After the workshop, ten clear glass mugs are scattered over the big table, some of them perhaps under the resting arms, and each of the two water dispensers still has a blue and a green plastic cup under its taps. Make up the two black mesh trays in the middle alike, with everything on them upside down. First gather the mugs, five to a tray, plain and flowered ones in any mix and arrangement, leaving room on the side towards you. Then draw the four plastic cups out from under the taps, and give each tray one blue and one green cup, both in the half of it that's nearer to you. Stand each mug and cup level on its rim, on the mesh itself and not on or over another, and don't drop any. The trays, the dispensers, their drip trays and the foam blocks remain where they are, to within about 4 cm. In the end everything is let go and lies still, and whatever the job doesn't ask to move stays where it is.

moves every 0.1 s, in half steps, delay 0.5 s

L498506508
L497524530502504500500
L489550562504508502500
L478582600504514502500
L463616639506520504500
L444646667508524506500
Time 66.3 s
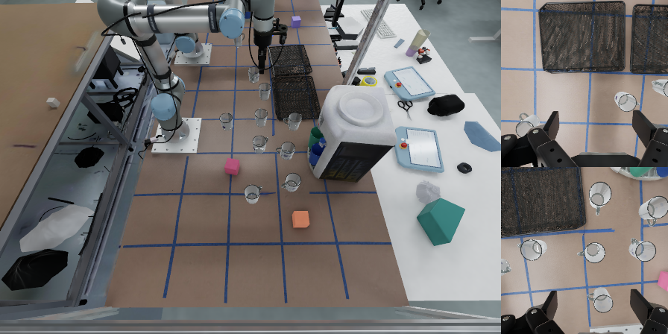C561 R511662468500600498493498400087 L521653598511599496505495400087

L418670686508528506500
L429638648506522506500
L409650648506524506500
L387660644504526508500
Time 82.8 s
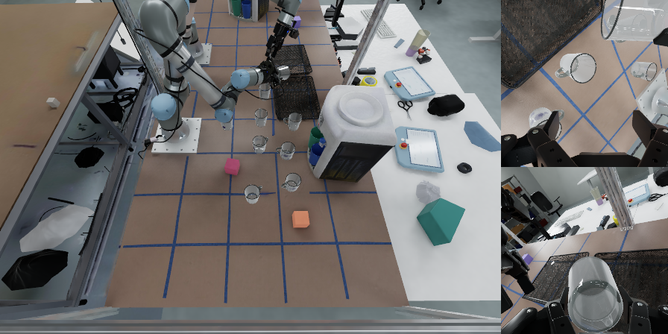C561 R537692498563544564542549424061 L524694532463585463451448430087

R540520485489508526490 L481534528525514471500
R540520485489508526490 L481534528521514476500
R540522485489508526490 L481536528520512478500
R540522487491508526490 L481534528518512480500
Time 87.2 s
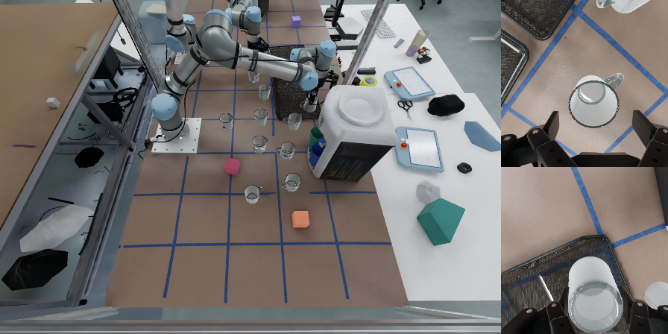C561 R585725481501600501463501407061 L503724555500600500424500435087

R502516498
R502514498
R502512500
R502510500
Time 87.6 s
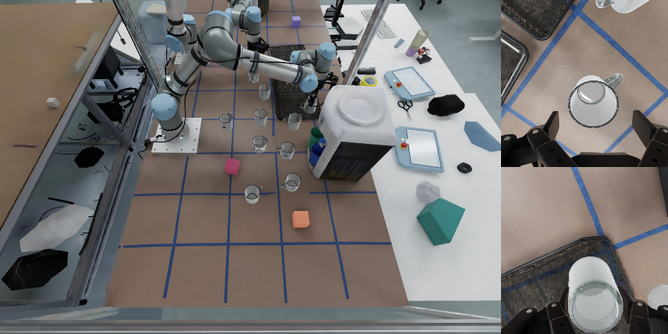C561 R585728481500600500463501407061 L503724555500600500424500435087

R502510500
R500510500
R500510500
R500510500
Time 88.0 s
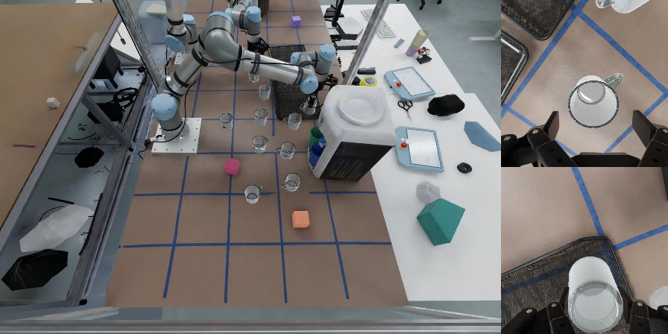C561 R585730481500600500463500407061 L503724555500600500424500435087

R500510500
R500510500
R500510498
R500510498
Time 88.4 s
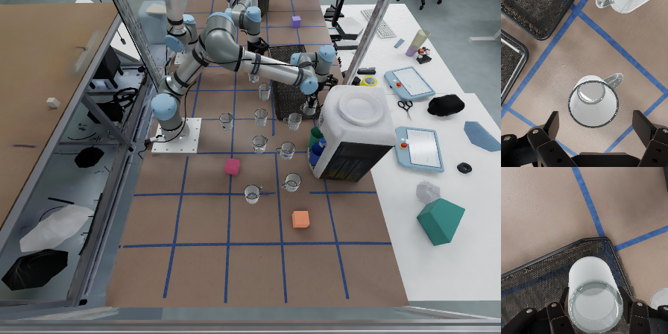C561 R585731481500600500463500407061 L503724555500600500424500435087

R500508498
R500508498500502500515
R500508498500502500515
R500508498500502500515
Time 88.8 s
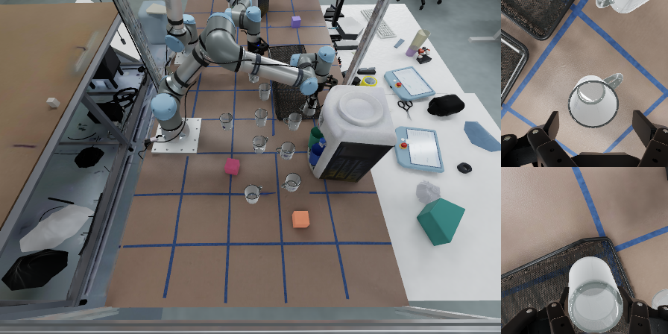C561 R585732481500600500463500407061 L503724555500600500424500435087

R500506500500500500515
R500504500500500500515
R500504500
hold
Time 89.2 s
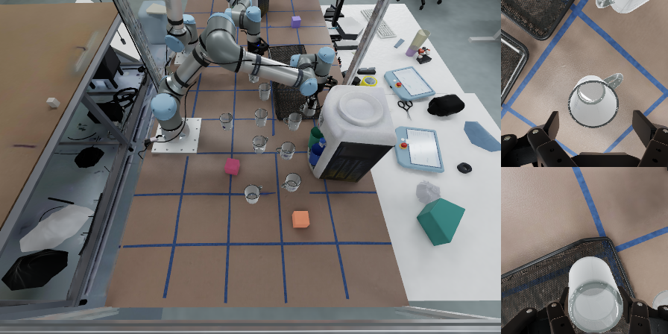C561 R585733481500600500463500407061 L503724555500600500424500435087

hold
hold
hold
hold
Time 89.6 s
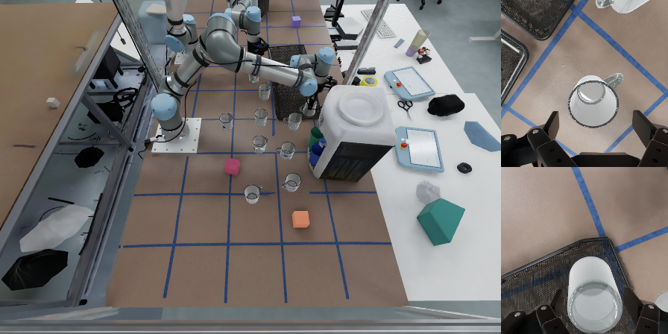C561 R585734481500600500463500407075 L503724555500600500424500435087

R498490500 L500502500
R498478500 L500506500
R498466500 L500510500
R500454500 L500512500
R502446500 L500516502
R502444500 L500516502
R500444500 L500516502
R500444500502500498500 L500516500
R494446504506500496512 L498516500
R490446506508500494512 L498516500
R482450508512500490512 L498516500
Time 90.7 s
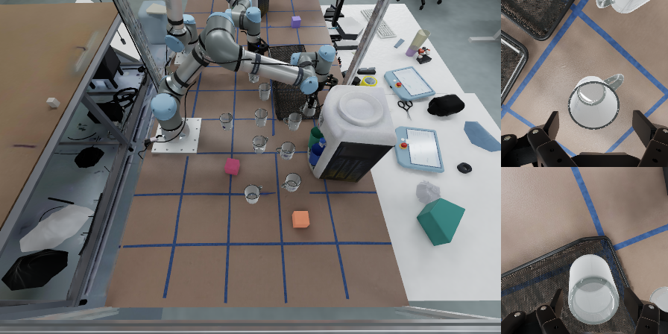C561 R585730481499600500463500407075 L503725555500600500424500435087

R476456511514500488512 L498516500
R472460513516500486500 L498516500
R468464515518498484500 L500516500
R466466515518498484500 L500516500
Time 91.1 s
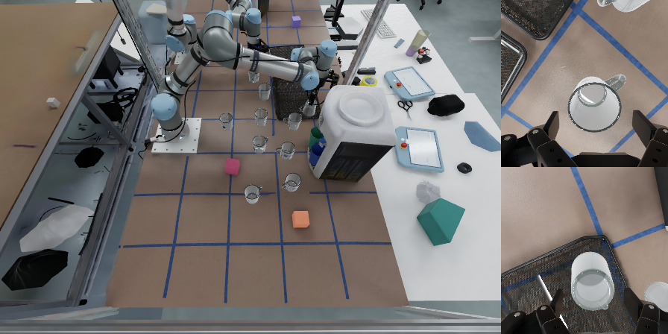C561 R585724481500600501463501407075 L503727555500600500424500435087

R464468517520498484500 L500516500
R462470517520498482500 L498516500
R462472519522498482500 L498516500
R460474519522498482500 L498516500
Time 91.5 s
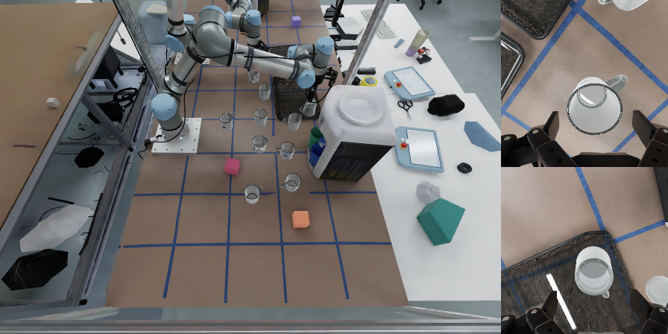C561 R582719483504600506463507407087 L503728555500600500424500435087

R460476519522498480500 L498516500
R460478519522498480500 L498514500
R460478519522498480500 L498514500
R460478519522498480500 L498516500
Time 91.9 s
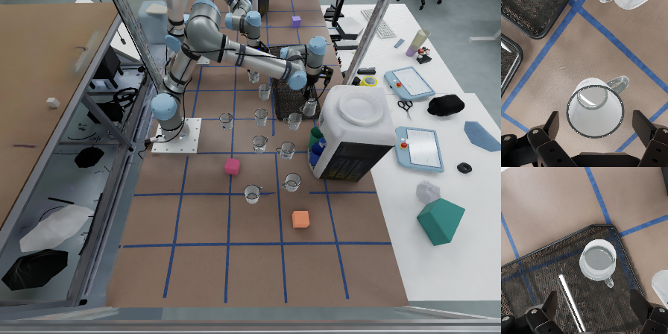C561 R578716485511598514465517408087 L503730555500600500424500435087

R458476519522500482500 L500516500
R458476519522500482500 L500516500
R458476519522500482500 L500516500
R460476519522498480500 L498516500
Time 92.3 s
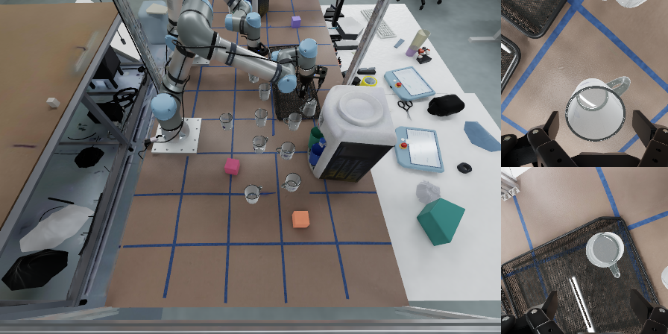C561 R573714487519596523468528410087 L503732555500600500424500435087

R460478519522498480500 L498516500
R460478519522498480500 L498516500
R460478519522498480500 L498514500
R458478519522498480500 L498514500
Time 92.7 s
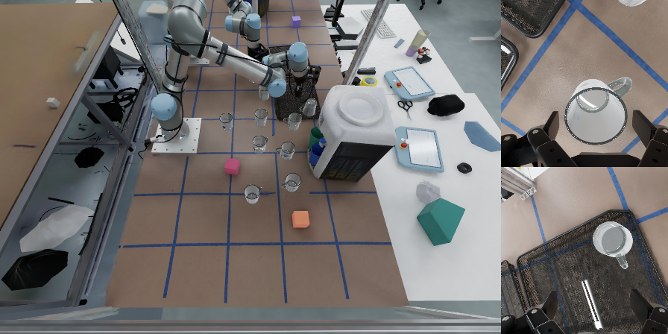C561 R568712490526591531471538412087 L503733555500600500424500435087

R458476519522498480500 L498514500
R458476519522500480500 L498514500
R458476517522500480500 L498512500
R460476517522500480500 L500512500
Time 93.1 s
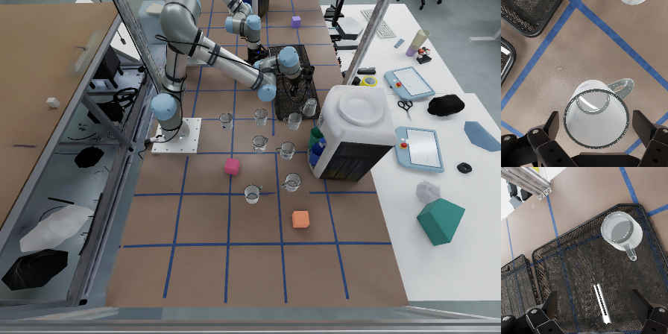C561 R564710492533586540475548416087 L503735555500600500424500435087

R460478517522498482500 L500512500
R460478519522498482500 L500512500
R458478519522498482500 L498510500
R458478519522498480500 L498510502
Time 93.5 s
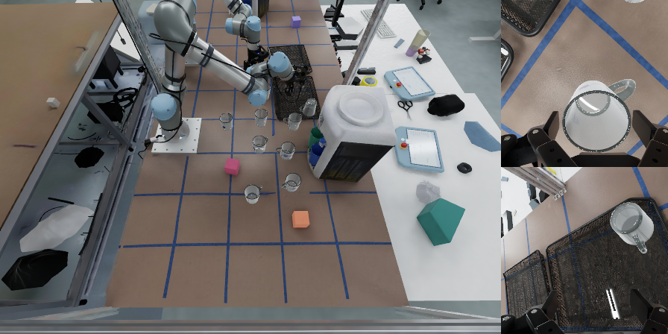C561 R559707495539579547480558421087 L503736555500600500424500435087

R458476519522500480500 L498510502
R458476519522500480500 L498510502
R458476519522500480500 L498510500
R458476519522500480500 L498510500
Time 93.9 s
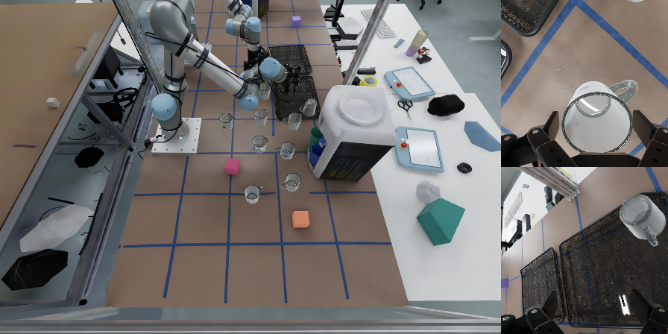C561 R554705497545571554485566426087 L503737555500600500424500435087

R458478519522498480500 L498510500
R458480519522498480500 L498508500500500500460
R458480517522498480500 L500508500500500500460
R458480517522500482500 L500506500500500500460
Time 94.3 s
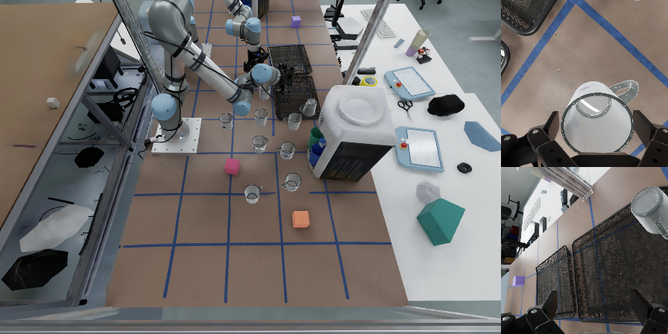C561 R549703499550562561492573432087 L503738555500600500424500435087

R458480517522500482500 L500506500
R458478517522500482500 L498498500502500500460
R458478519522500480500 L498494500502500500460
R460476517522500480500 L498482502502500500460
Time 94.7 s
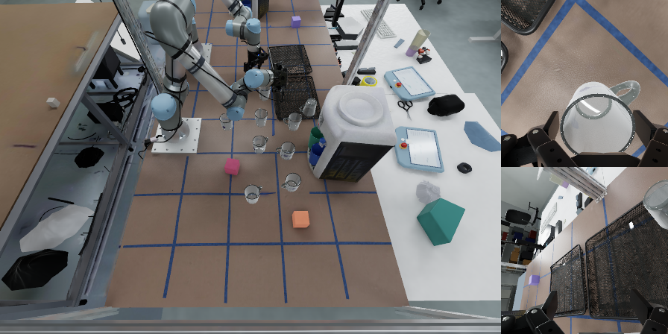C561 R544700502555551566499579439087 L503739555500600500424500435087

R460474517522500480500 L498470502
R462470517522498480500 L500458500
R464466515522498480500 L500452498
R466464515522498480500 L500450498
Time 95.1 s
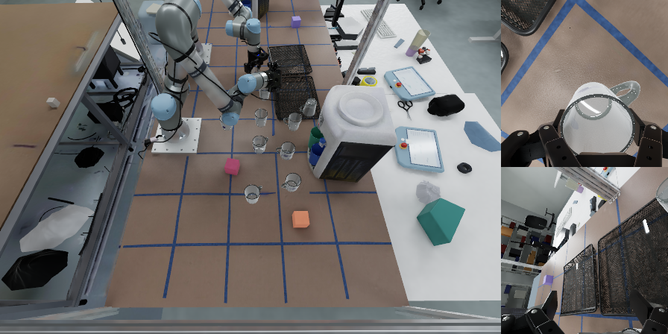C561 R539698504558541570505584447087 L503739555500600499424500435073

R468464513522500480500 L500450498
R468464513522500482500 L502450498
R468464513522500482500 L502450500
R468462513522500482500 L502448500
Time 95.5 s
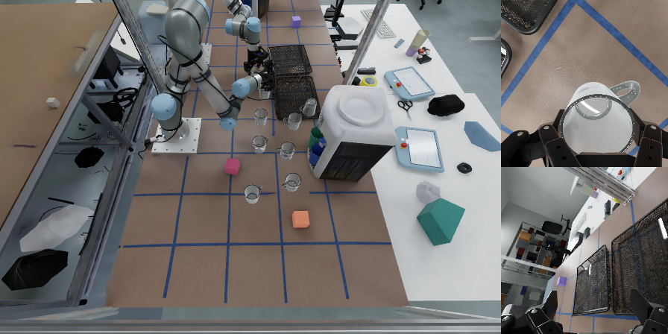C561 R534695506561529573513588454087 L503736555500600500424500435073

R468462513522500480500 L500448500
R468462513522500480500 L500448500
R476472511516500484500 L500460500
R484480508510500490500 L500472500
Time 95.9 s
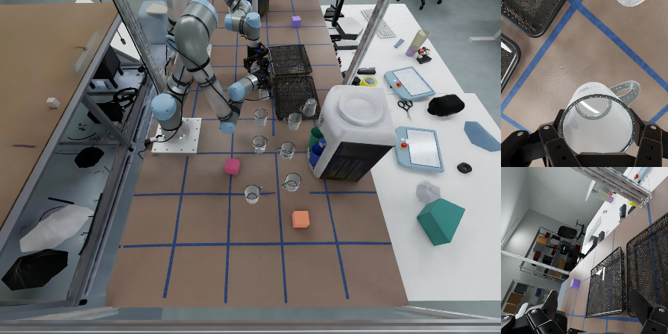C561 R530691508563517576521590463087 L503730555500600500424500435073

R490488506506500494500 L502484498
R496494502 L502490498
L502496498
hold
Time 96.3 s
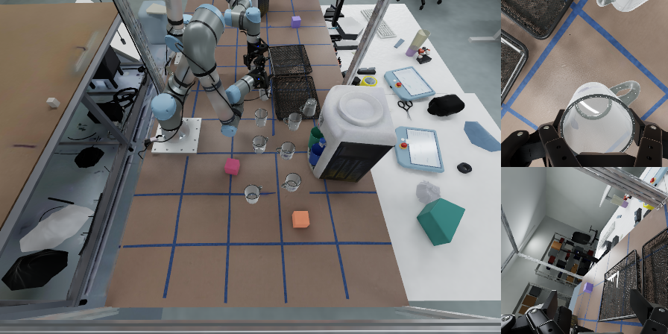C561 R527686509564505577528591471087 L503725555500600500424500435073

hold
hold
L500504500498500502490
L502504498498500506490
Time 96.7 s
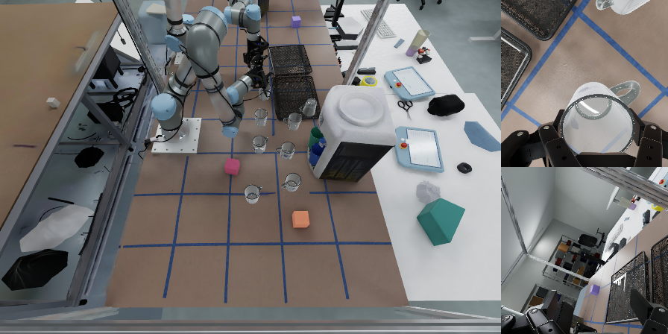C561 R525684510564500577531591474087 L503722555500600500424500435073

L502504494496500510490
L504506490496500518490
L506506484495498524490
L508506480493496530490
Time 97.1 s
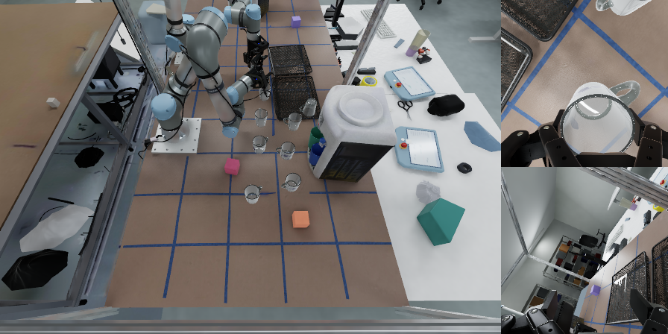C561 R525684510564500577531591474087 L503722555500600500424500435073

L509504474491496536490
L511502470489494542490
L511496468487492548490
L511490464485490554490
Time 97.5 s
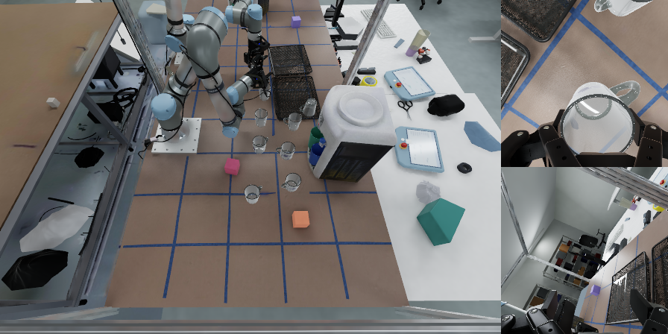C561 R525684510564500577531591474087 L503722554497600499424497435073

L513484462483486558490
L515476460483484562490
L517466458481482564490
L519458458481478568490
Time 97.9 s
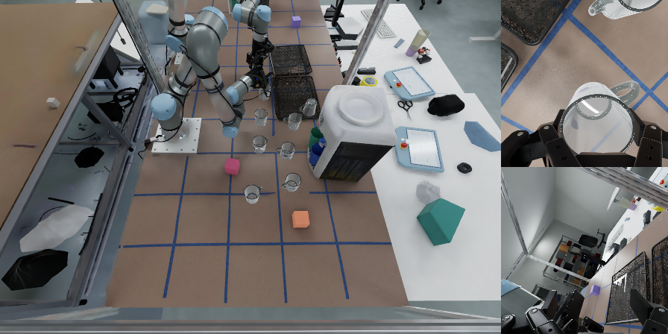C561 R525684510564500577531591474087 L504722551483598495426484435073

L523448455479476568490
L529440455480472570490
L535432455480468570490
L543426457480466570490
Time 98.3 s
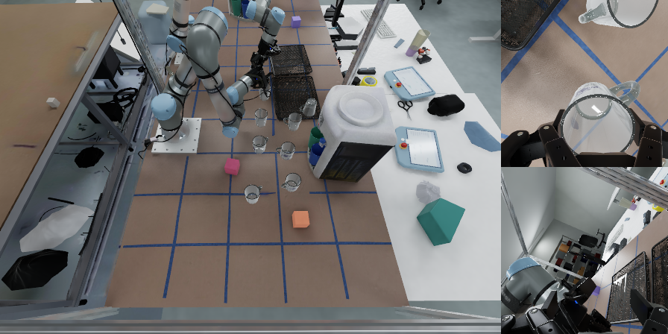C561 R525684510564500577531591474087 L506721547461591488436463433073

L549420457480462570490
L557418461481460568490
L563416463483460566490
L569418465485458564490
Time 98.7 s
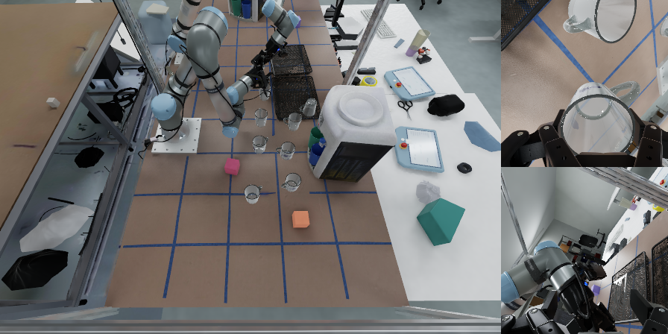C561 R525684510564500577531591474087 L509715541439575476456442432073

L575422468487458562490
L577426472489458560490
L580432476489460556490
L580438480491462554490
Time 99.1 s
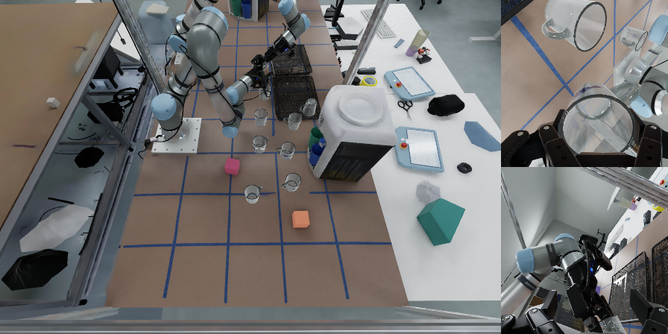C561 R525684510564500577531591474087 L514705536425552460485428433073

L580446484493464550490
L576452488495466544490
L570460490497468540490
L562468493499472534490
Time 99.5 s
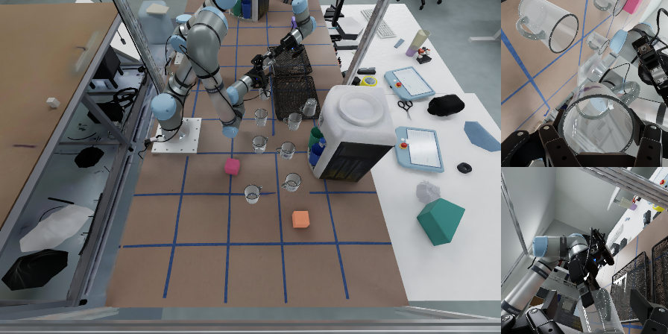C561 R525684510564500577531591474087 L523696532422530445516424437073

L554476495499476530490
L544482497499482524490
L532488499500486518490
L520494500500492510490
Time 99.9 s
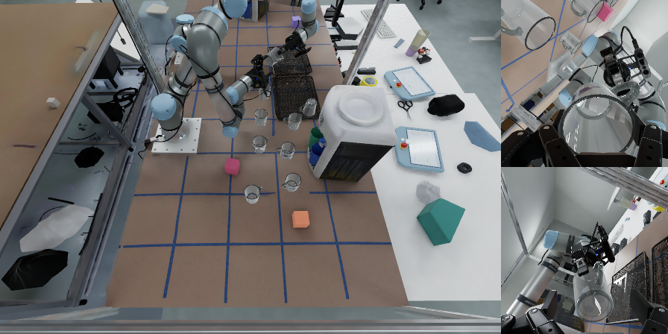C561 R525684510564500577531591474087 L532688530427512432541428444073

L512498502500494506490
L506500502
hold
hold
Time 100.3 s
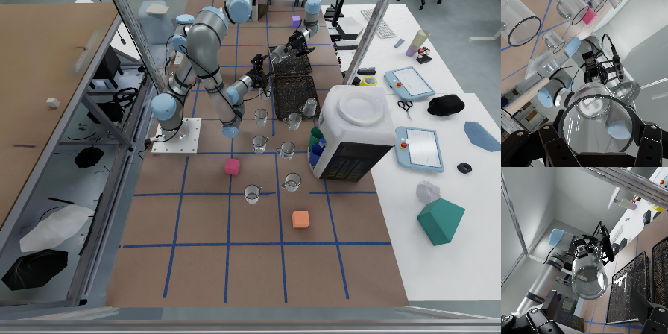C561 R525684510564500577531591474087 L538685529434502425555434449073

hold
hold
hold
hold
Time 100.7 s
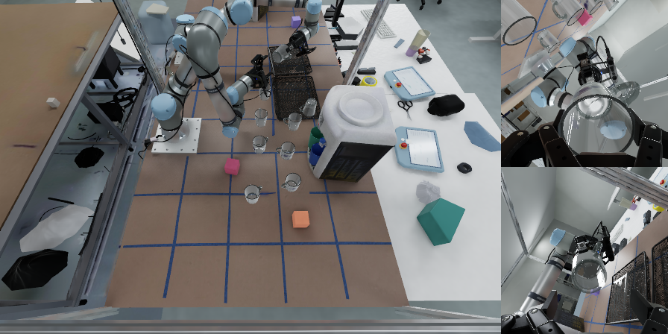C561 R525684510564500577531591474087 L540684529436501423558435451073

hold
hold
R508500510 L492500492
R516500520 L486500482
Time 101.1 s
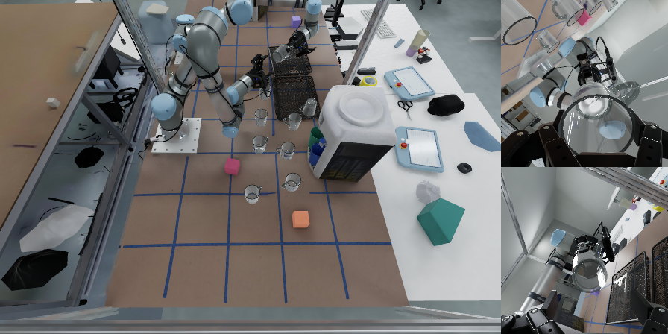C561 R525684510564500577531591474087 L541684529436500423559436451073

R523500528 L479498476
R525502531 L481496476
R527502531 L486496482
R525502531 L490496486
R523502530 L494498490
R521502528 L496498494
R521502524 L496498494
R518500522 L498496496
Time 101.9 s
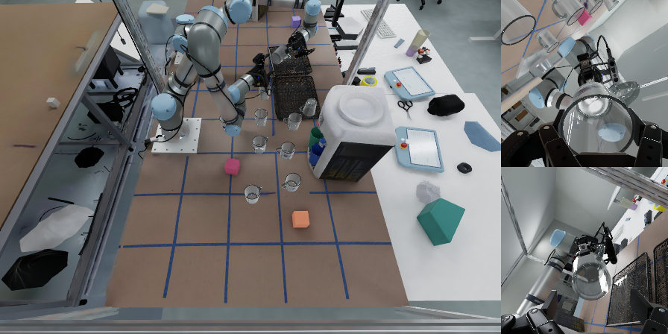C561 R527684513564500577531591474087 L539685527436500423559436451073

R516500520 L498496496
R514500518 L498496496
R512502516 L498498498
R512502516
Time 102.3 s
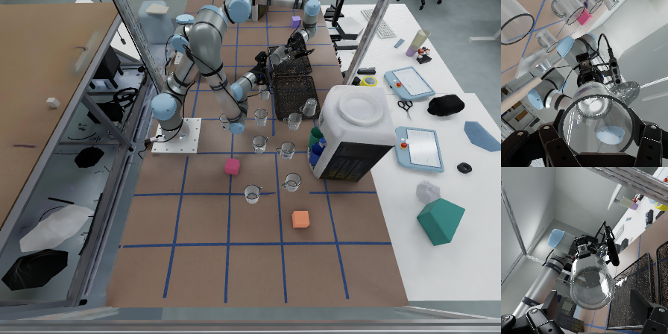C561 R530684516564500577531591474087 L538685526436500423559436451073

R510502514 L498500498
R510502512
R508502512
R508502510
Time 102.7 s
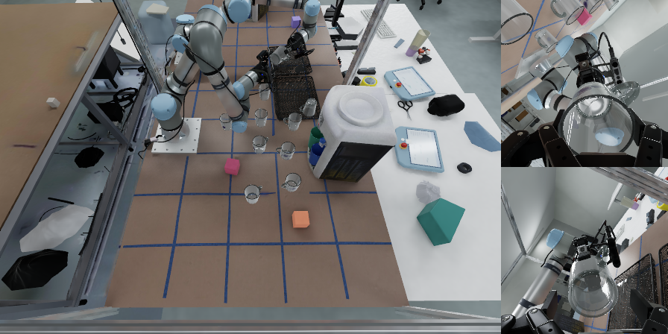C561 R532684519564500577531591474087 L538684525436500423559436451073

R506502510
R506502508
R506502508
R506502508
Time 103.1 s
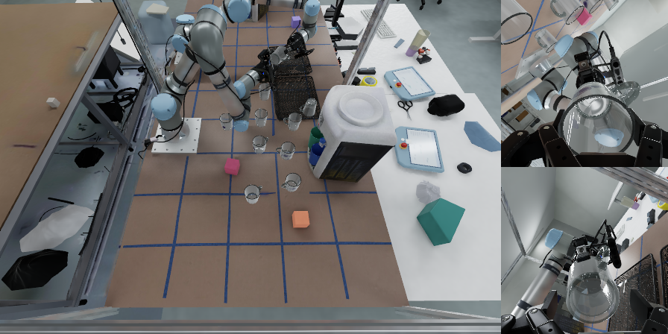C561 R534684520564500577531591474087 L537684525436500423559436451073

R506502508
R506502508
R506502508 L498500498
R504500508
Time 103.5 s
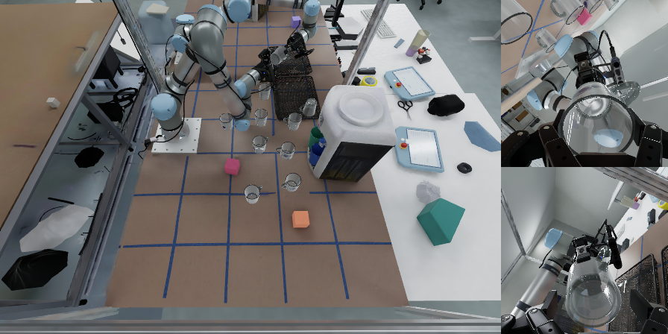C561 R534684521564500577531591474087 L537684525436500423559436451073

R504500508 L498500496
R504500506 L496500496
R502502504500498500460 L498500496
R502502502500498500460
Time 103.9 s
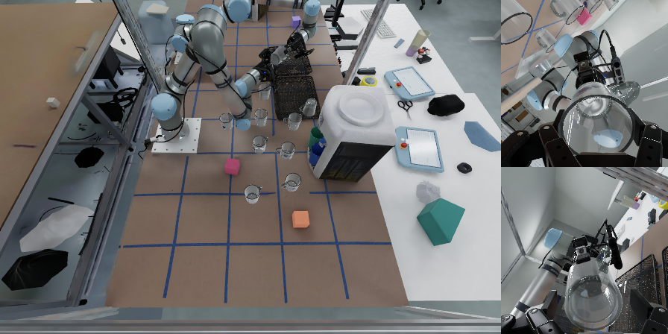C561 R535684522564500577531591474087 L537684525436500423559436451073

R500502502500500500460
hold
R500502500500500500460
R500502500500500500460
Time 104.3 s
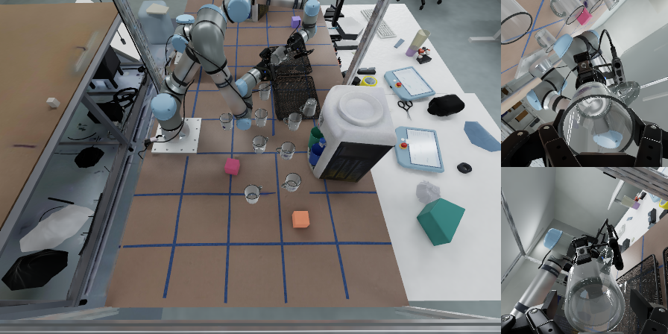C561 R536684523564500577531591474087 L537684525436500423559436451073

R500502500500500500460 L500498500500500500514
R500502500500500500460 L500498502500500500514
L500498502500500500514
L500498502500500500514
